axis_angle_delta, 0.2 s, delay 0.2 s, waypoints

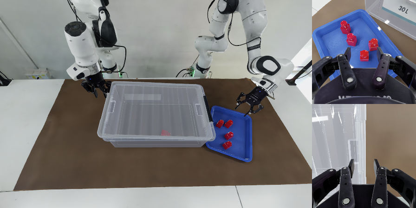R 547 -318 272, 2 0 -100, -4 -100 0, 44. L 575 474 146, 41 -57 -71, -81 -58 0, 59. Camera 1050 -68 864, -60 4 -80, 3 100 3

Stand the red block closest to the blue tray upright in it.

right position: 0.3 0.2 -0.1; rotation: 0.86 0.37 0.34 0.5; gripper: 4.5
left position: 0.0 0.0 -0.1; rotation: -0.13 0.99 0.07 0.5; gripper: 5.8
